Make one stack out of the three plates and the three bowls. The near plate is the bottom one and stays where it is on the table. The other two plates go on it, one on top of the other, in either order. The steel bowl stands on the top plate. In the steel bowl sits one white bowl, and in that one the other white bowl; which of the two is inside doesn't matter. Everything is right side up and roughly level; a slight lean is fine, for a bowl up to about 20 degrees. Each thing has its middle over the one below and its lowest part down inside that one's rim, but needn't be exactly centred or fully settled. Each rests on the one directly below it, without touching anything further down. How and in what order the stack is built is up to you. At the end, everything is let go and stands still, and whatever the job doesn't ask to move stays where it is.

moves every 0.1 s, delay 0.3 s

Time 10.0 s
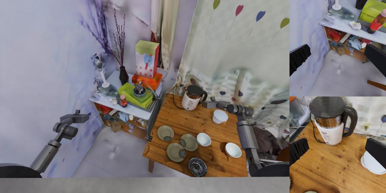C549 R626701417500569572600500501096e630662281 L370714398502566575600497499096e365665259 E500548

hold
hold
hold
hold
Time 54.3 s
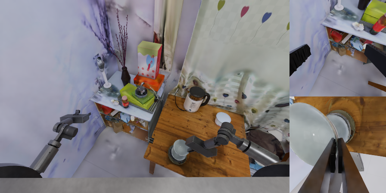C548 R575732327471595513586532461004e668658278 L372718399503566575600497499096e366670261 E500548

R500513499
R500513499
R501513499
R500513500
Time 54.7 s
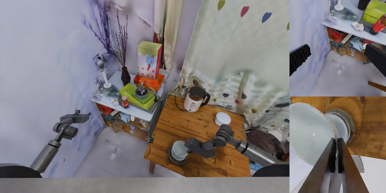C548 R575737327471595513586532460004e667659277 L372718399503566575600497499096e366670261 E500548

R500513500
R500513499
R500513499
R500513499
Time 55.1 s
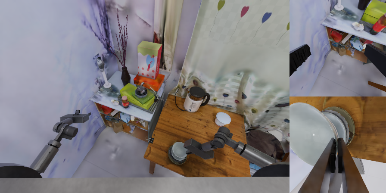C548 R575743327471595513586532460004e666660276 L372718399503566575600497499096e366670261 E500548

R500513499
R500513499
R500511500
R501510500
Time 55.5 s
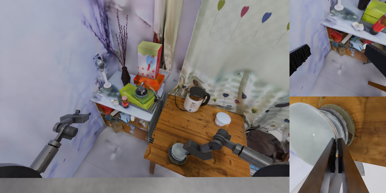C548 R575749327471595513586532460004e665660276 L372718399503566575600497499096e366670261 E500548

R500507499
R500505499
R500502500499500500521
R500500500499500500521
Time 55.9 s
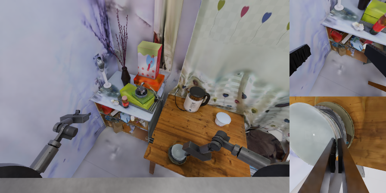C548 R575754327471595513586532460004e664661275 L372718399503566575600497499096e366670261 E500548

R500500500500500500506
hold
hold
hold
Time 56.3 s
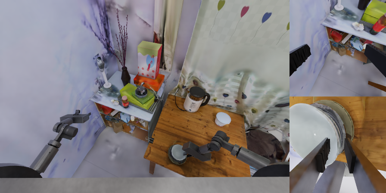C548 R575754327471595512586532460024e663661275 L372718399503566575600497499096e366670261 E500548

R501497500
R502494499
R503491499500500500516
R504488499500500500516
R503488499
R502488500
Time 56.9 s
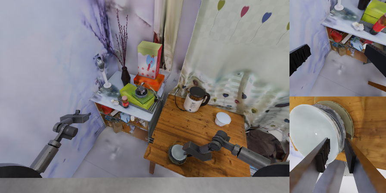C548 R576752327471595512586532460030e664661275 L372718399503566575600497499096e366670261 E500548

R501488500
R501488500
R501487501
R500487501
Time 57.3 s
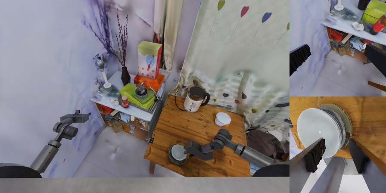C548 R577747326471595512586532460039e667660275 L372718399503566575600497499096e366670261 E500548

R500488501
R500488500
R500493500
hold
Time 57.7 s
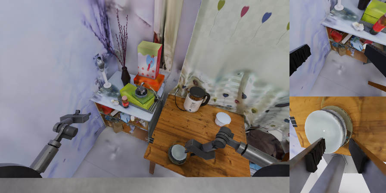C548 R577742326471595512586532460039e668659276 L372718399503566575600497499096e366670261 E500548

hold
hold
hold
hold
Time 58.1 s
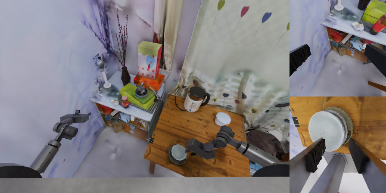C548 R577739326471595512586532460039e668659276 L372718399503566575600497499096e366670261 E500548

hold
hold
hold
hold
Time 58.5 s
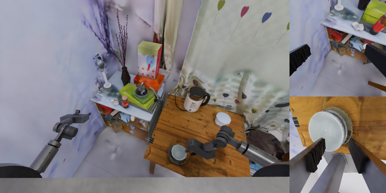C548 R577739326471595512586532460039e668659276 L372718399503566575600497499096e366670261 E500548

hold
hold
hold
hold
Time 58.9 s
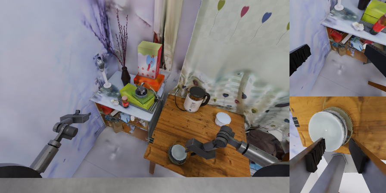C548 R577739326471595512586532460039e668659276 L372718399503566575600497499096e366670261 E500548

done
